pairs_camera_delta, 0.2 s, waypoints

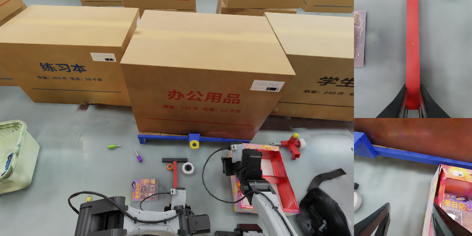R 233 181 794, -13 -19 97, 99 -12 10, 56. L -5 381 761, -7 10 99, 100 2 7, 16. Camera 863, 1 -62 -79

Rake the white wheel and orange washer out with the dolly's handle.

R: position x=+29 y=-13 z=-3 rotation rx=-0.1 ry=+0.2 rz=-1.4 grip=+1 | L: position x=+7 y=-29 z=-23 rotation rx=+3.0 ry=+1.1 rz=-0.2 grip=-16
